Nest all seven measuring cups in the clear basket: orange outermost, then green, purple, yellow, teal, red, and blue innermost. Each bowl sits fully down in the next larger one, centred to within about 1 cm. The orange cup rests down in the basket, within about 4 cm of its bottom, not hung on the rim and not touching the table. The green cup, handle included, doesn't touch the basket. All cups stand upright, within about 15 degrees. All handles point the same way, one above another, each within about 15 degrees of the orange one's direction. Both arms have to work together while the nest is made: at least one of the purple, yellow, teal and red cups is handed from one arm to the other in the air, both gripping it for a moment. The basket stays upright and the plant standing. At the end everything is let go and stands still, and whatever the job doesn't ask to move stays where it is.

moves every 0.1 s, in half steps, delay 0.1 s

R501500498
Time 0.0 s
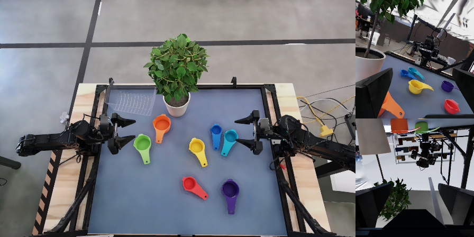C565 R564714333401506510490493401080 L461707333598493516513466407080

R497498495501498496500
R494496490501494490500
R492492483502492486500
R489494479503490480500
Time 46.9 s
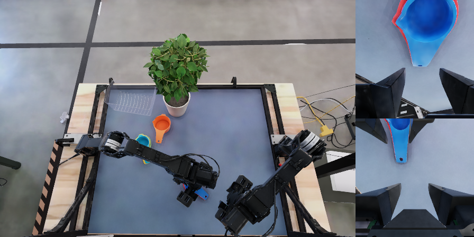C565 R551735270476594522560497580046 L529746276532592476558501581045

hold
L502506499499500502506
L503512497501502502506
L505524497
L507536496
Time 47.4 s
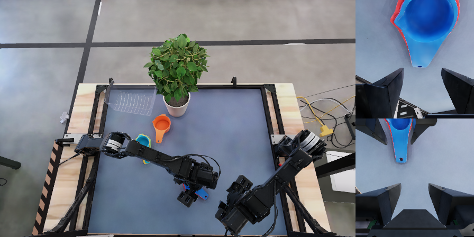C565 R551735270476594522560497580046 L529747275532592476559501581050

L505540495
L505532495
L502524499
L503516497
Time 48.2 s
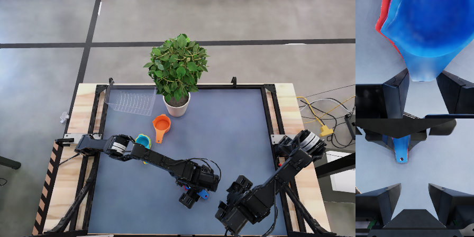C565 R551735270476594522560497580046 L530755275530592477559501581034

L498502499500500500466
L501498498500500500466
L495474511500504500490
L492448525498508499490
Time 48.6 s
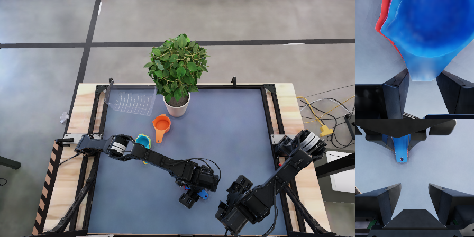C565 R551735270476594522560497580046 L530755275530592477559501581034

L487442542498514499490
L484450552498518499490
L488474532498512499490
L493494511
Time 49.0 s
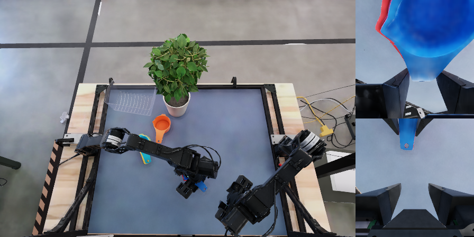C565 R551735270476594522560497580046 L528744283529592473566501575034

L497502497
hold
hold
hold
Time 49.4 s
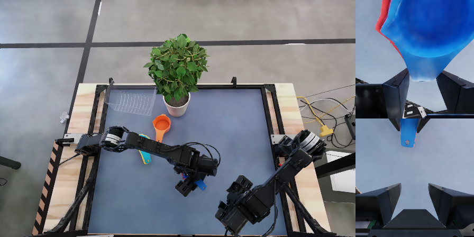C565 R551735270476594522560497580046 L528744283529592472567502574034

hold
L495500505
L484494521502506501490
L469488539501512502490
L452482558501518502490
L432480569499524502490
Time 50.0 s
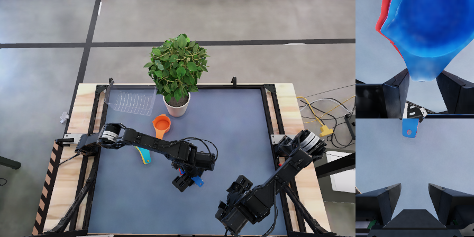C565 R550735270476594522560497580046 L523742288526592471571502571034

L416478575498528501490
L402480576496530499490
L391482571494530498490
L383486562493530496490
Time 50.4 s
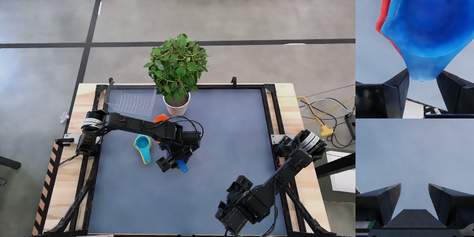C565 R550735270476594522560497580046 L506737303520591464583504556034

L381488552491528494490
L382496540491526494490
L389500529490524491490
L402504518490522491490
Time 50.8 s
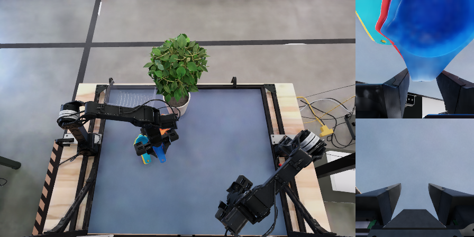C565 R550735270476594522560497580046 L483735313516588455592503540034

L419506508492518492490
L441504503494512492490
L465502501495506495490
L485500500
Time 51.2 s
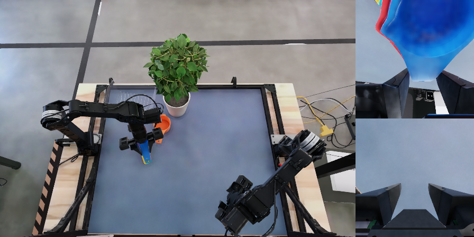C565 R550735270476594522560497580046 L468736315516584448596500529034

hold
hold
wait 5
L500520500
L500538500501500502490
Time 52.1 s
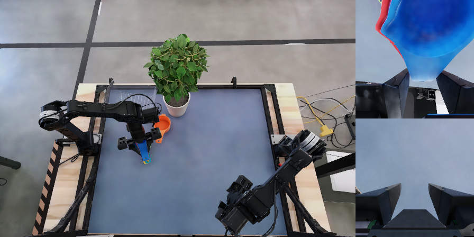C565 R550735270476594522560497580046 L467736315517583448596499529034

L500540500
L502532499
L502522501
L500516500
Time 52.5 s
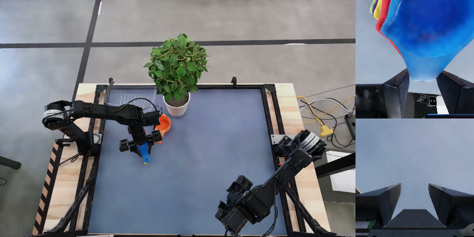C565 R550735270476594522560497580046 L467743315516584448596500529034

L500508500500500500514
L500504500500500500512
L500500500500500500511
hold
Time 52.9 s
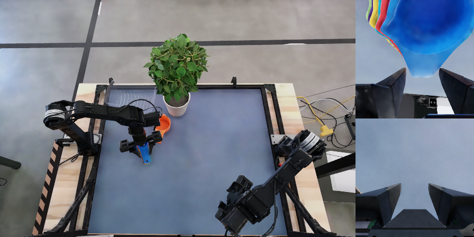C565 R550735270476594522560497580046 L467744314516584448596500529044

hold
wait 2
L501490498512500503500
L502480494521500506500
L504476493531500508500
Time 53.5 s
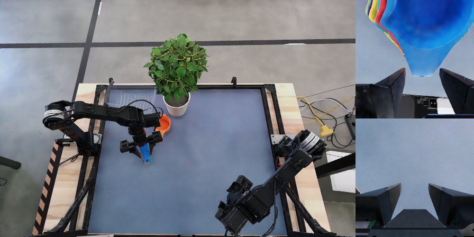C565 R550735270476594522560497580046 L467743314515586452596499528045

L502480492533500509500
L503484490535502509500
L502486492537500510500
L503486490537500510500
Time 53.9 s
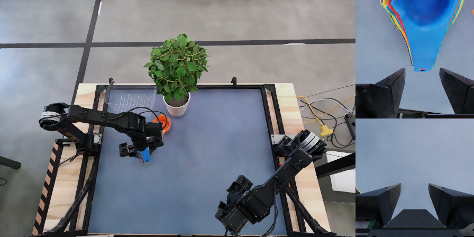C565 R550735270476594522560497580046 L467740312508596473596499527045

L503490490534500511500
L502492492530500510500
L502492494525500507500
L501494498514500504500
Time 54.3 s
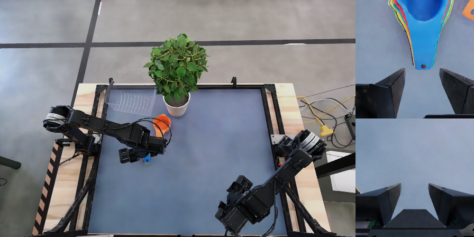C565 R550735270476594522560497580046 L468738310501600496596500526045

L502498501
hold
hold
hold
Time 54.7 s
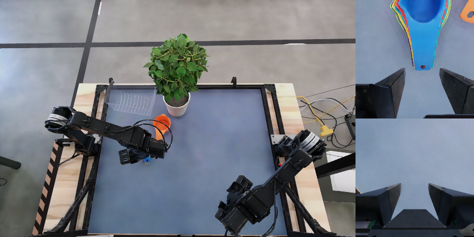C565 R550735270476594522560497580046 L468737310500600500596500527045

hold
L502516501496496499506
L504534501494494498506
L502546501494494498500
L502546501
L500538500
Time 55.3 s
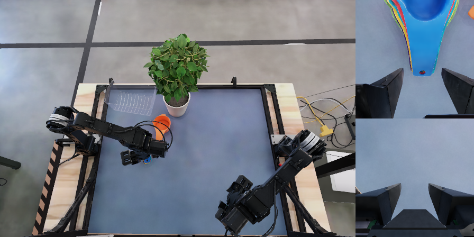C565 R550735270476594522560497580046 L468744311501600497596500529051

L500532500
L500522500
L498516499
L498506499500498500460
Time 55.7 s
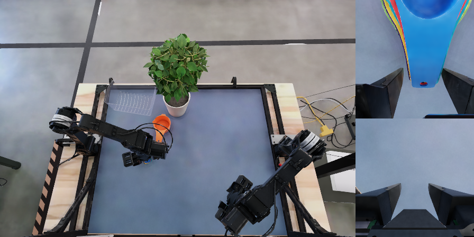C565 R550735270476594522560497580046 L468749311501600496596500530051

L498504499500498500460
L500502500500500500461
L500502500500500500469
L498500499500500500469
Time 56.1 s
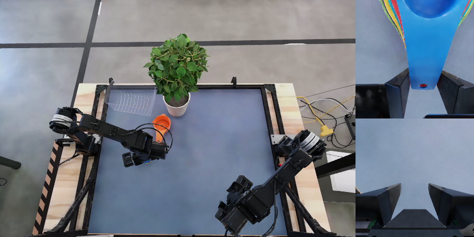C565 R550735270476594522560497580046 L468750311501600496595500530031

L498500501499500502469
L506460516502506501490
L515420529502512499490
L521402545502518499490
L525408554502520501490
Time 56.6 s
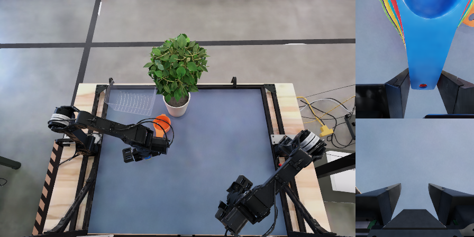C565 R550735270476594522560497580046 L470741314501600497597500525031

L518446536502514501490
L505482512
hold
hold
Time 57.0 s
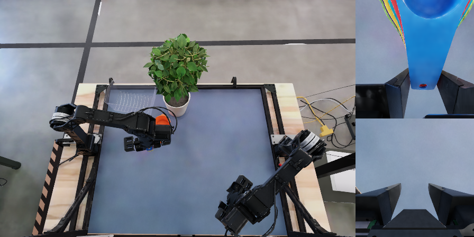C565 R550735270476594522560497580046 L473731320501600497599500517031

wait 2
L504502507502504499490
L515504522502514499490
L526508544504526499490
L532510558506538500490
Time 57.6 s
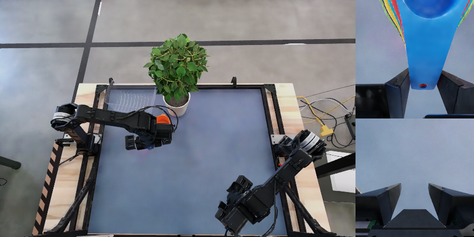C565 R550735270476594522560497580046 L475732323501600498599499512031

L531512562506540500490
L527512555504534501490
L517508538504522501490
L508502517502508501490
